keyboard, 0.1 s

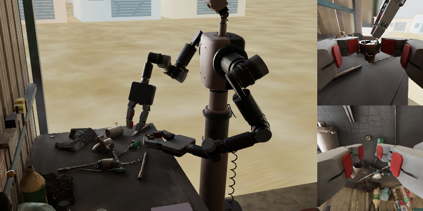R -140 770 1726, -23 92 -33, 83 0 -56, 42. L -55 773 1629, -77 6 63, 63 0 77, 26. Base. Camera 856, 0 34 94, 100 0 0

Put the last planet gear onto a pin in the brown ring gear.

R> a1 f9 w4 x1 L> r1 x24
